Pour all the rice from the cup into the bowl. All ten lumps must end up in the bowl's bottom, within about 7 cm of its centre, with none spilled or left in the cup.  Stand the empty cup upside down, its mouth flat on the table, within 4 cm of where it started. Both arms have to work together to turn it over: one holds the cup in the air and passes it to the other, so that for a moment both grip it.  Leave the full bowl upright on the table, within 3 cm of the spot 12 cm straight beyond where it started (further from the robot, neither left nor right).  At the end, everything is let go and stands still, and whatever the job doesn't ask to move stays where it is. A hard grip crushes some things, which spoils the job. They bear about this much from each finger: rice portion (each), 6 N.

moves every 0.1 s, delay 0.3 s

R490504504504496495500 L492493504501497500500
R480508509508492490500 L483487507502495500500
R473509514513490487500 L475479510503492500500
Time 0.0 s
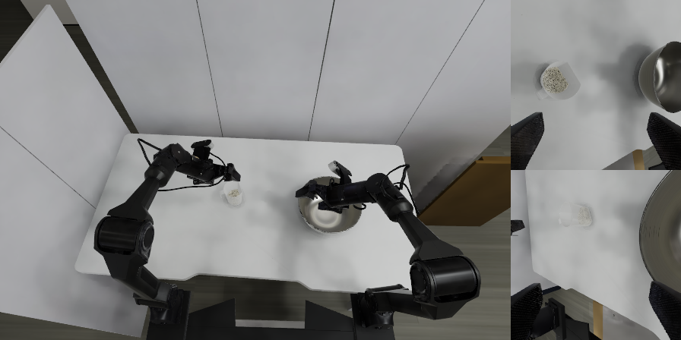C558 R535706355431569521571571498100 L473709374552584518585451480101

R471509519516490486500 L471472512505491500500
R469508520518490487500 L474472510505492500500
R468508520519490487500 L477475508504493500500
R468508520521491489500 L486483504503496500500
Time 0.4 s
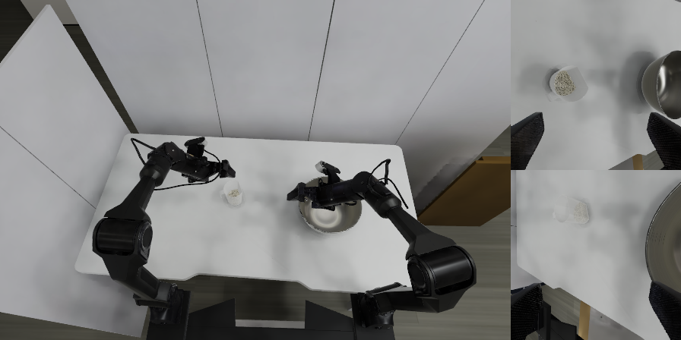C558 R529710356437575519577563510100 L467706377550583522586452485101

R468508521522491490500 L493489502
R467507521522492492500 L498492501
R466506522523491493500 L499493500
R465505521524491495500 L499493500
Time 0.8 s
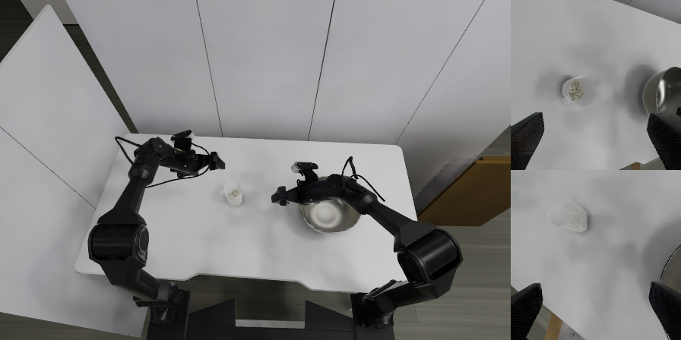C558 R518715361446580526583546531100 L461701379549583528587452490101

R465504521524491496500 L499493500
R465504521524491498500 L499493500
R464503521524490500500 L499493500
R464503520524489502500 L499494501
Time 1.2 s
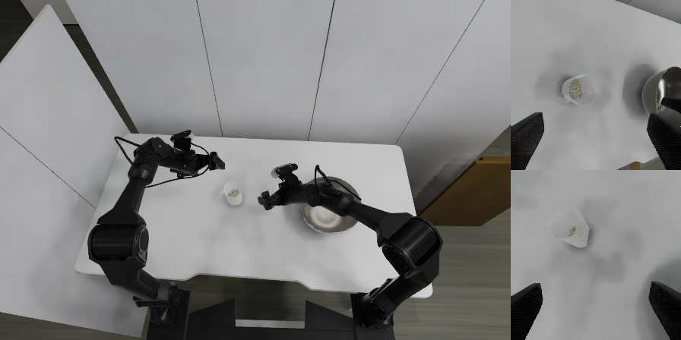C558 R508720367450577538582529549100 L461701379549583528587452490101

R464503519523487503500 L500496501
R465503518522486505500
R467502515520486508500
R474497510515489507500
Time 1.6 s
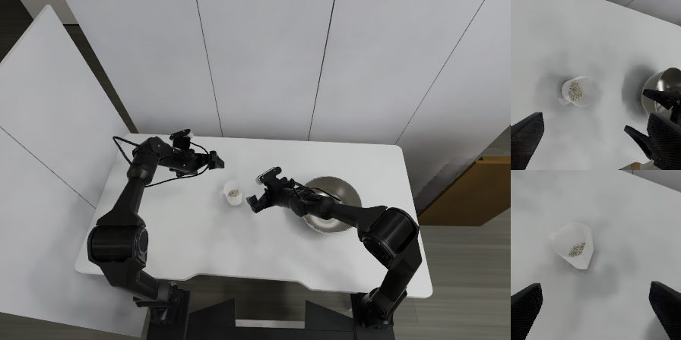C558 R498725372447569550576513563100 L460699379549582529587452489101

R479496509512490508500
R482497509510490508500
R483497509509490509500
R486496508508492508500
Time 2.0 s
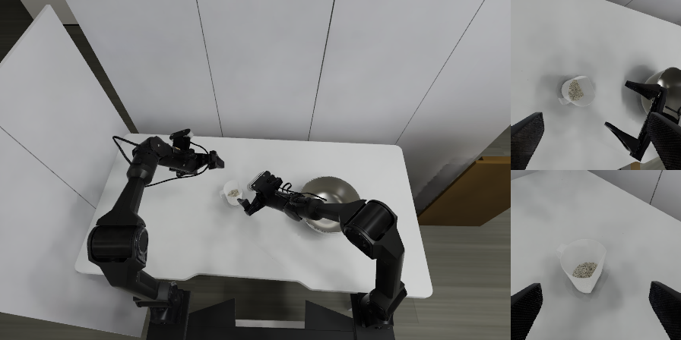C558 R489729376437557553566503575100 L460699379549582529587452489101

R489495507507493508500
R490495507506493508500
R491495507505493508500
R491495506505493508500
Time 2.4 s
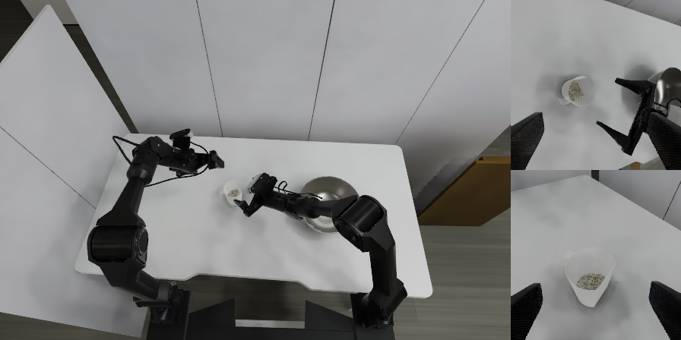C558 R485732378428549550557501582100 L460699379549582529587452489101

R491495505505493508500
R492494504504495506500
R495492504503497505500
R496491503502498503500
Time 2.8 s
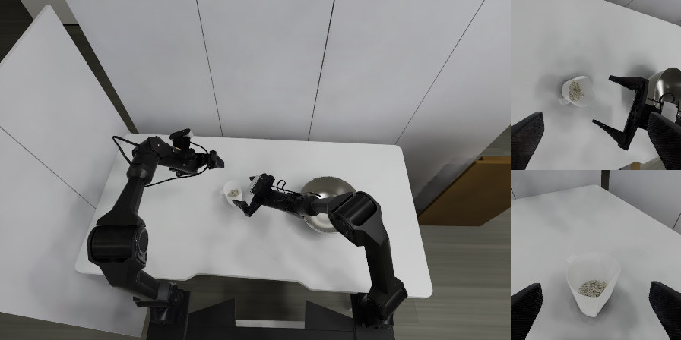C558 R482734379422543546551501586100 L460699379549582529587452489101

R497491504502499503500
R498491504502500503500
R498491504502500502500
R498491504502500502500
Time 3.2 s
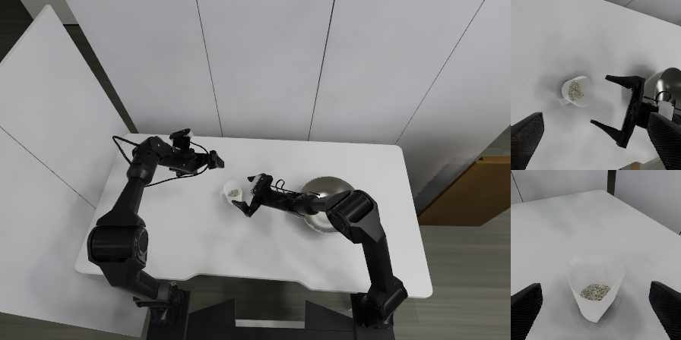C558 R481734379419540544548501588100 L460699379549582529587452489101

R498492503502500502500
R498492504502500502500
R498491504502500502500
R498491503502500502500
R498492503502500502500
R498492503
R498492503
R499492503
R493503506
R487514508
R482523510
R480527511
R479521510
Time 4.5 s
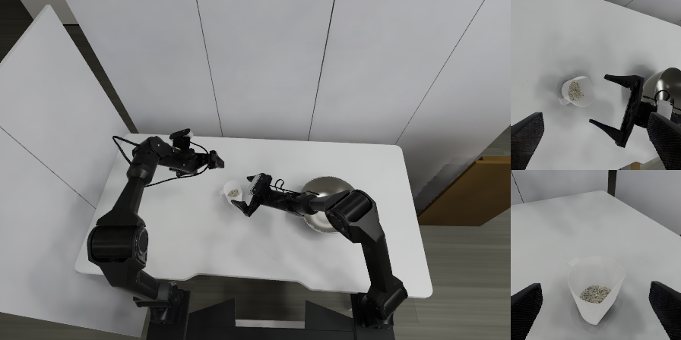C558 R480736380419540543548502588100 L460699379549582529587452489101

R481515509502500502500
R485507507502500502495
R488502506502500502495
R492498504502499502490
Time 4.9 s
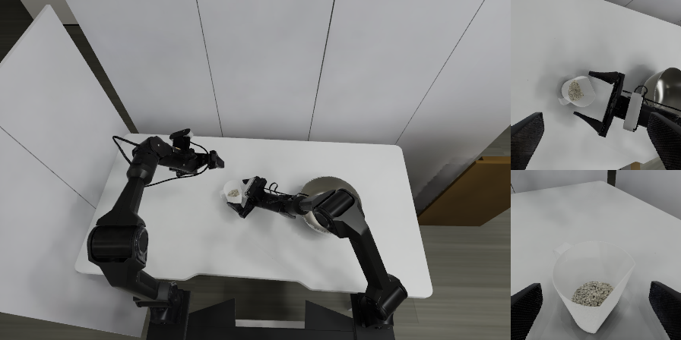C558 R476746383420540544548502588100 L460699379549582529587452489101

R495496502502499502490
R496495501502500502490
R497494501502500502490
R497494501502500501490
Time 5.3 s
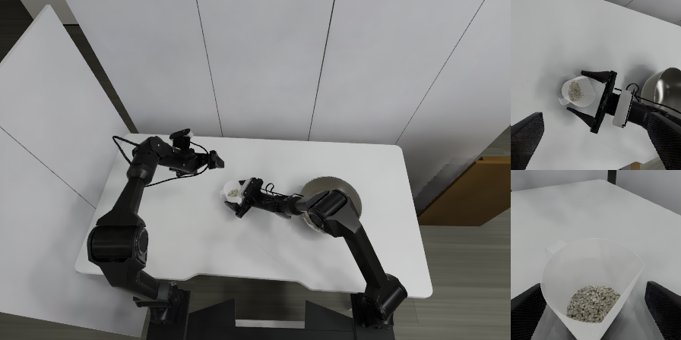C558 R473749384419539544548502587092 L460699379549582529587452489101

R497494501501499501490
R497494501501499501490
R497494501501500501490
R497494501501500501490
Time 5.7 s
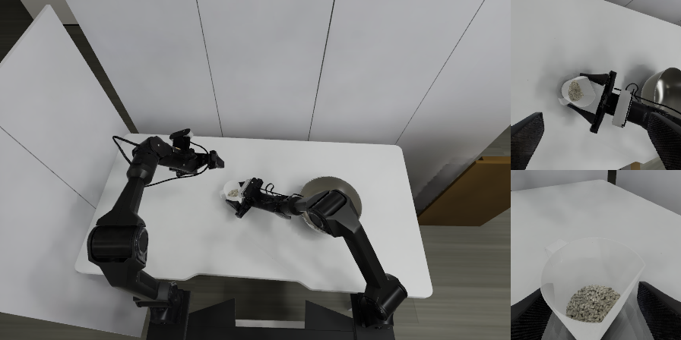C558 R473750384419539544548502587075 L460699379549582529587452489101

R497494501501500501490
R497494501501500501495
R497494501501500501495
R497488501501500501495
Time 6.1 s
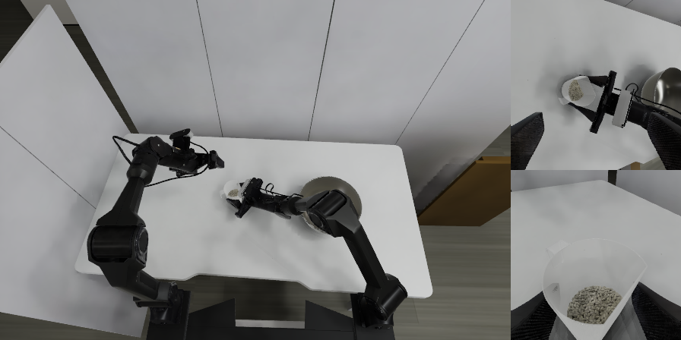C558 R473750385419539544548501588067 L460699379549582529587452489101

R498481500501500501505
R498472500
R499463500
R501457497
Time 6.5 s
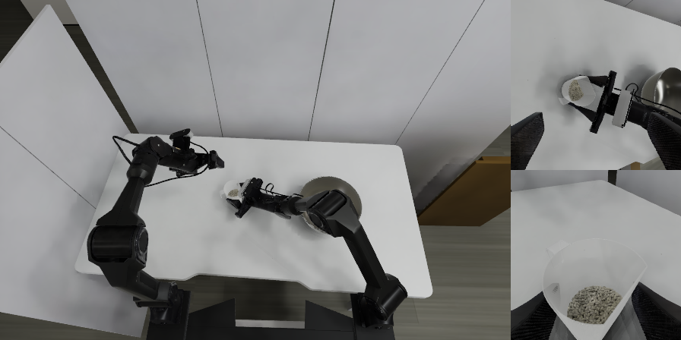C558 R473749385419539544548502588066 L460699379549582529587452489101

R503454496
R503467496
R501479498
R500489498
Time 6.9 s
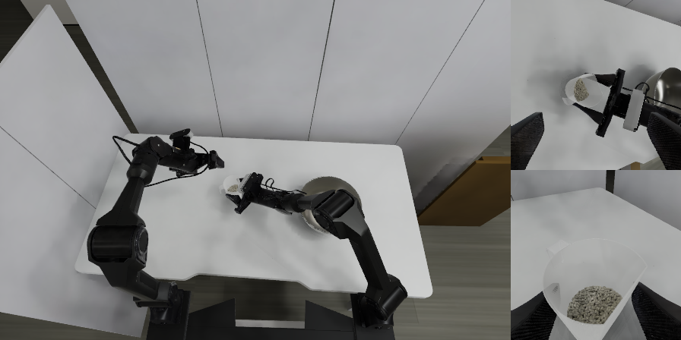C558 R473740385419539545549502587066 L460699379549582529587452489101

R500493499
R500492499
R500491499
R500491499
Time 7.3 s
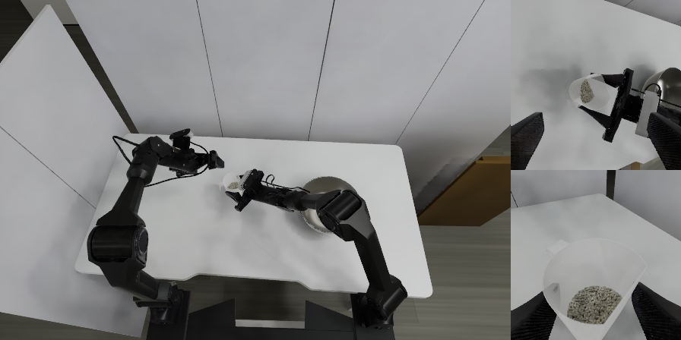C558 R473735384419539544549502587066 L460699379549582529587452489101

R499490500
R499490500
R499490500
R499490500
R499490500
R499490500
R499491500
R499494500
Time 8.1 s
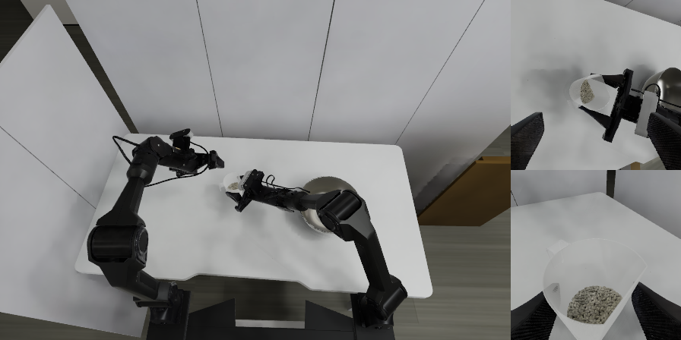C558 R474736384419539544549502587066 L460699379549582529587452489101

R500497499
R500499499
hold
R508489496498506497500
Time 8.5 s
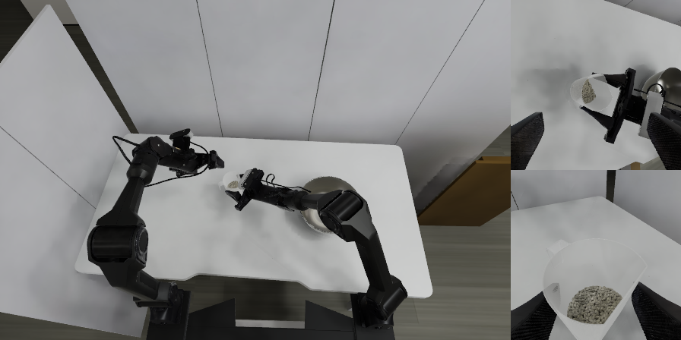C558 R473734384419538545549501587066 L460699379549582529587452489101

R517479493495513494500
R527476489492517493500
R533477487490518493500
R528486490491513494500
R530492488490511495500
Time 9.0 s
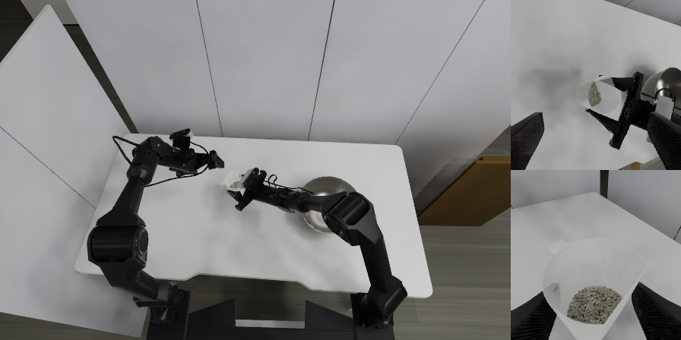C558 R477729382424543549555502583066 L460699379549582529587452489101

R533493485488511495500
R530494485489509496500
R531495484487509498500
R534495483486510499500
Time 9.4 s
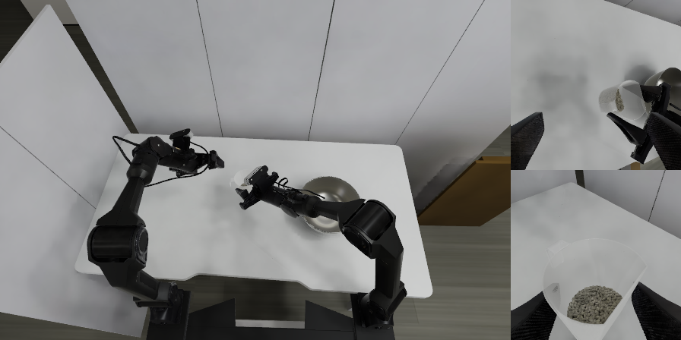C558 R487723378436553556568507573066 L460699379549582529587452489101

R530497486487509499500
R533497487485510500500
R537497486483511502500
R530499488486509502500
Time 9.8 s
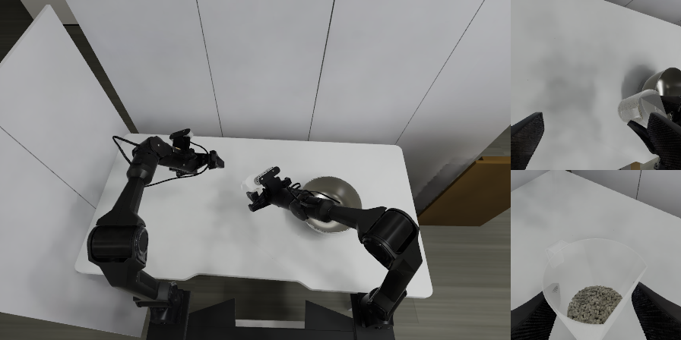C558 R495720373442561554574513566066 L460699379549582529587452489101

R530500486485508503500
R533500484483508505500
R536500482481509507500
R534500482480510509500
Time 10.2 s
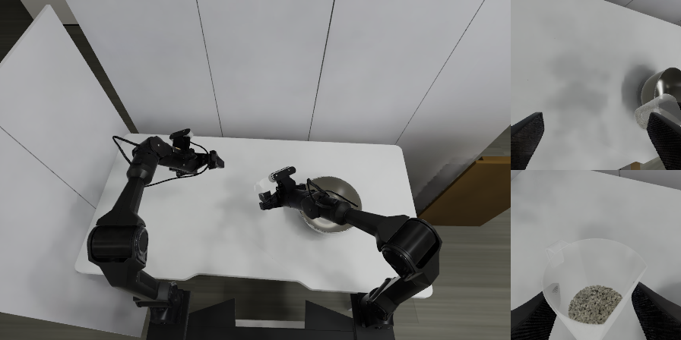C558 R507718368448569550582525551066 L460699379549582529587452489101

R530500483481510510500
R528500484481510511500
R525500485482509513500
R522500486483509514500
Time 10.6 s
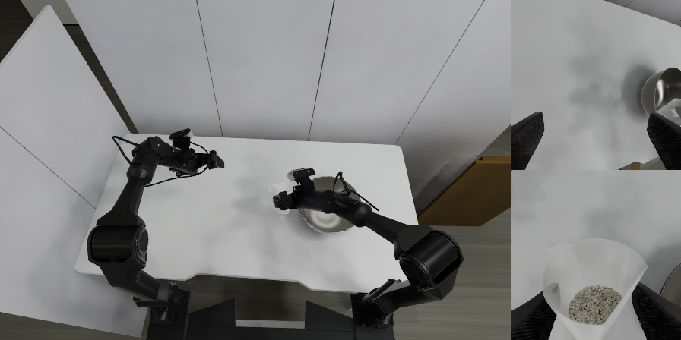C558 R519717363447574542584541534066 L460699379549582529587452489101

R519500487484509516500
R516499488484509517500
R513498489485509518500
R511498489486509518500
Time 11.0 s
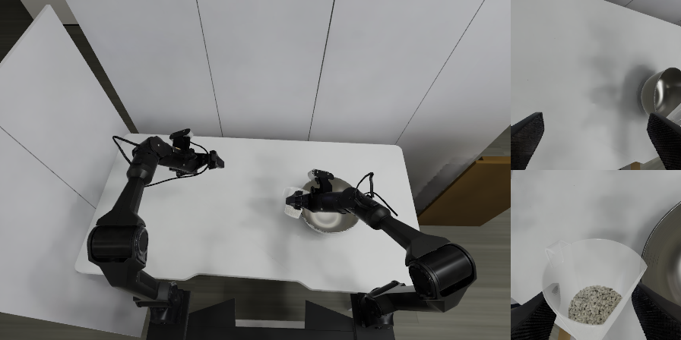C558 R528717359442573535581558514066 L460699379549582529587452489101

R509497491488509519500
R507497492489510520500
R505496494490510521500
R504495495490510521500
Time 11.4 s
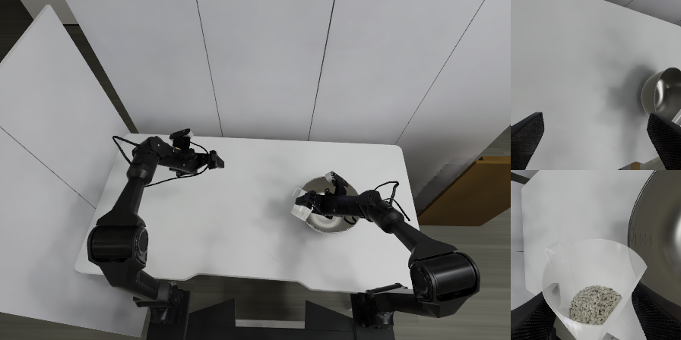C558 R534717356433567533569572493066 L460699379549582529587452489101

R503495496491509522500
R501496496491509522500
R500497499489509520500 L512500497501503499500
R499497502487510518500 L524500494503506498500
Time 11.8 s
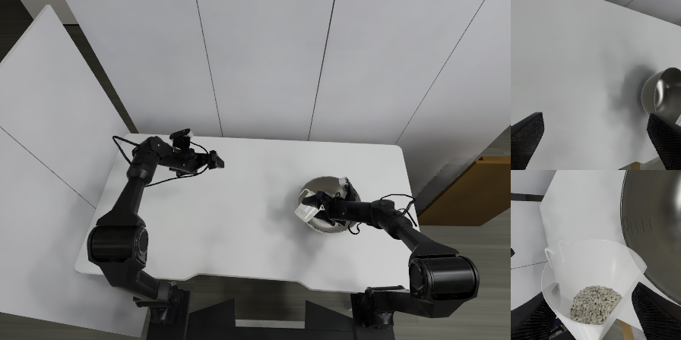C558 R537716354425556536550583476066 L460699379549582529587452489101

R499497504485509515500 L535501492505509497500
R499498504484509513500 L542501491507511496500
R499499504485507511500 L540501493507510496500
R499498505485507510500 L540501493508510496500
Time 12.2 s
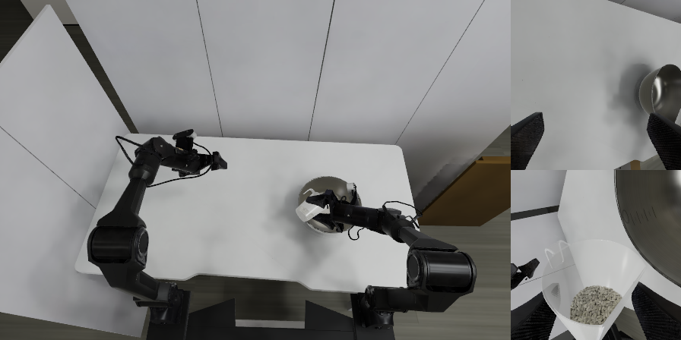C558 R538716354420546539533587464067 L463699379550582528587452487101

R499497506485507510500 L541501493508511495500
R499497507486506510500 L541501492508511495500
R500497507486506510500 L542501492509513495494
R500497506485506510500 L543502492509513495494
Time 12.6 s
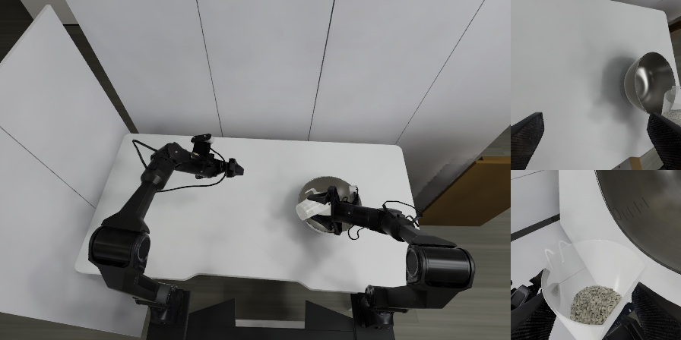C558 R538716355420545540519582445067 L478699375557578527582450471101

R500497505486506510500 L539503494508512495500
R500498505485506510500 L539506494508513495500
R500498506484507511500 L540507493509515494500
R500498505487505509500 L532507495507512495500
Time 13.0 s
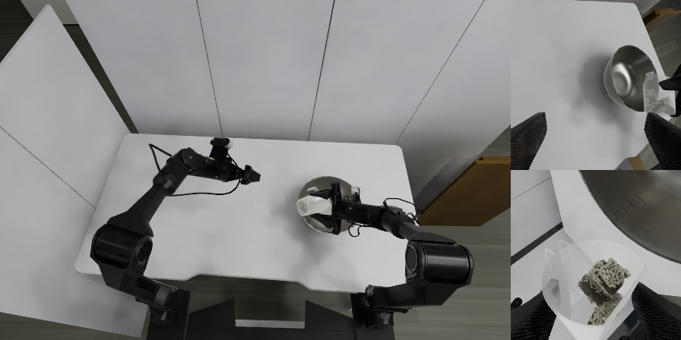C558 R539716357420544540507573432067 L492698371566571525573449453095

R500498505485506509500 L532506494508514495500
R501498505484506510500 L532506495508515495500
R501499504487505509500 L526505497507512496500
R501499504486505509500 L524504497508512496500
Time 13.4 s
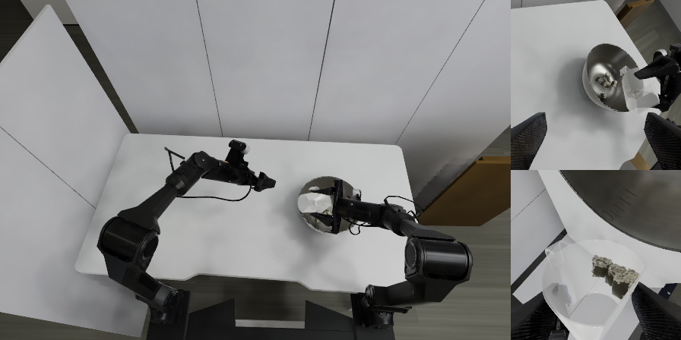C558 R540716358420544540496563423067 L503698368573565520562450439095

R500499504487505509500 L522503498508512495500
R500499504487505509500 L521503498508512495500
R500499503487505508500 L519503497507513495495
R500498503488504508500 L517503496506512496495
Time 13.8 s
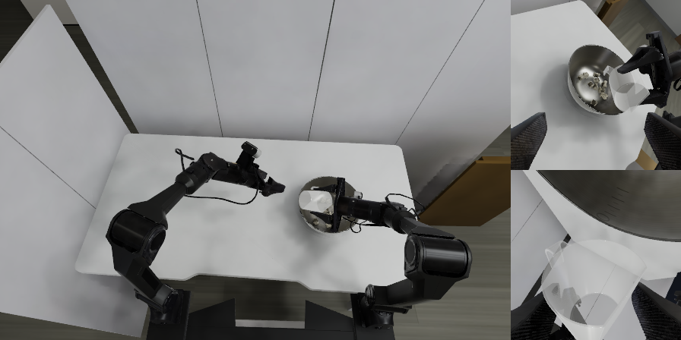C558 R541716360420544540485551415067 L511700367578561514550453427095

R500498503488504508500 L515503496505511496500
R500499502490503507500 L513502496504510496500
R499499501493502506500 L509502497503507497500
R500499502491503506500 L509502497504509496500
